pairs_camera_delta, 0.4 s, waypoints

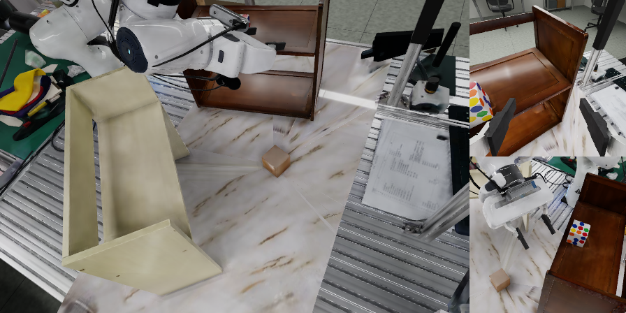R 71 -267 654, 73 -31 61, 66 57 -49, 84. Camera 771, -18 -52 -84

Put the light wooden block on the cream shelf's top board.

position x=+12 y=+63 z=+33 rotation rx=-6.0 ry=-1.9 rz=+31.4 grip=+1
